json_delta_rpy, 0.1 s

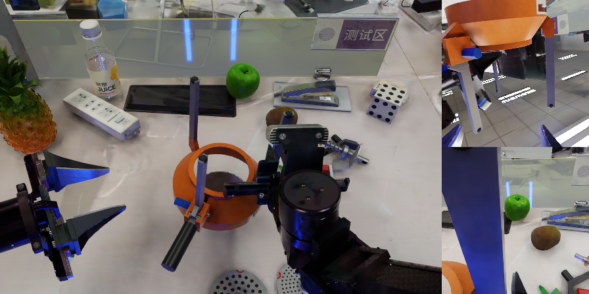R 431 -111 165, 97 10 -21, 8 -99 -8, 14. L 343 118 198, 47 -87 -15, 88 44 20, 55. Camera 71 -26 604, 65 -1 -76, -1 -100 0

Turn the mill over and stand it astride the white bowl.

{"right": {"position": {"x": -3.3, "y": -3.0, "z": -1.0}, "rotation": {"roll": 1.1, "pitch": 0.4, "yaw": -3.7}, "grip": 0.00}, "left": {"grip": 0.64}}
